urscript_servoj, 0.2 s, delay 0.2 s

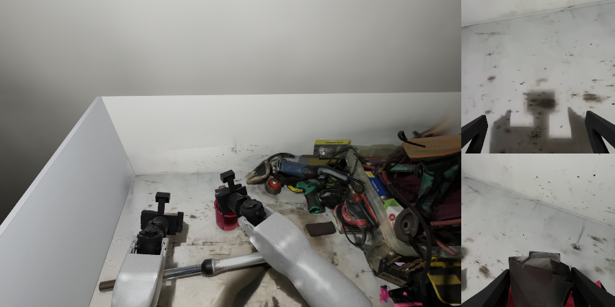R joints -19 -13 43 86 -29 -31 -12, 657 78 157, 75 42 -51, 48 -88 0, 54. L joints -6 8 0 -98 1 41 0, 596 286 108, 79 7 -61, -1 -99 -13, 89. Torso joints -204. Base. Camera 156 62 836, 72 -1 -69, 0 -100 1
servoj([-0.3347, -0.2335, 0.7420, 1.4925, -0.5022, -0.5475, -0.2172]) # right
rq_move(101) # right
servoj([-0.1026, 0.1459, 0.0033, -1.7149, 0.0141, 0.7092, -0.0003]) # left
rq_move(2) # left
set_torso([-0.204])
set_base([0.000, 0.000, 0.0000])

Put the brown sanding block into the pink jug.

servoj([-0.3081, -0.2400, 0.7575, 1.4462, -0.4894, -0.4857, -0.2041]) # right
rq_move(128) # right
set_base([0.000, 0.000, -0.0002])
